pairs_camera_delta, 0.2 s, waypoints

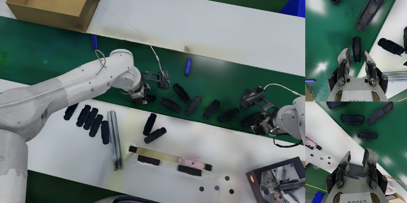R 351 81 912, -13 16 98, 85 -49 20, 37. L -32 -14 1037, 26 35 90, 8 92 -38, 39. Camera 975, 0 -38 -92

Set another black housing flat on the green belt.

R: position x=-1 y=+0 z=+0 rotation rx=+0.1 ry=-0.3 rz=-0.1 grip=-1 | L: position x=+1 y=-15 z=-35 grip=+1
